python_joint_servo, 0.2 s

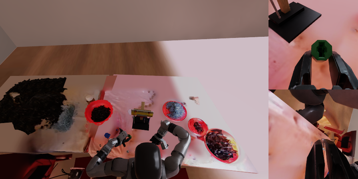R joints -89 -50 93 9 -64 -74 -32, 149 -50 115, -59 50 -63, -35 55 76, 5. L joints 2 64 -14 -24 -41 15 -27, 239 108 78, 48 -72 -50, -83 -56 0, 21. Camera -116 58 1077, 65 3 -76, 6 -100 1
right.servo_j([-1.557, -0.867, 1.615, 0.161, -1.112, -1.298, -0.561])
right.gripper.move(0.005)
left.servo_j([0.033, 1.115, -0.251, -0.415, -0.709, 0.270, -0.475])
left.gripper.move(0.021)

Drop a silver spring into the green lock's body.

right.servo_j([-1.506, -0.855, 1.643, 0.346, -1.052, -1.403, -0.739])
right.gripper.move(0.000)
left.servo_j([-0.197, 1.149, -0.365, -0.339, -0.613, 0.257, -0.720])
left.gripper.move(0.010)
